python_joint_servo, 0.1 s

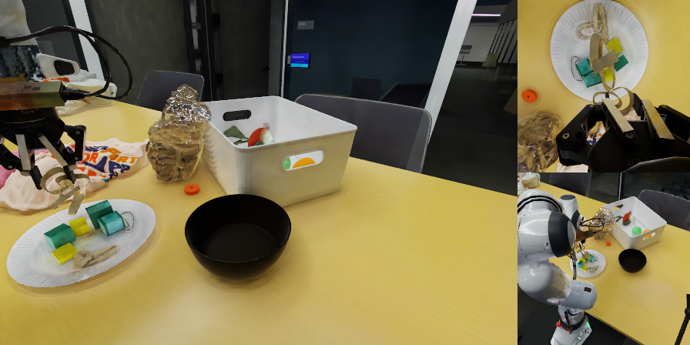R joints 15 -22 13 -155 7 135 -30, 344 178 103, 1 0 -100, -78 63 0, 44. Camera 170 -333 332, 78 42 -47, 48 -88 1
arm.servo_j([0.257, -0.381, 0.229, -2.707, 0.124, 2.357, -0.516])
arm.gripper.move(0.044)

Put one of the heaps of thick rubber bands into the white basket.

arm.servo_j([0.259, -0.386, 0.226, -2.708, 0.127, 2.355, -0.524])
arm.gripper.move(0.004)
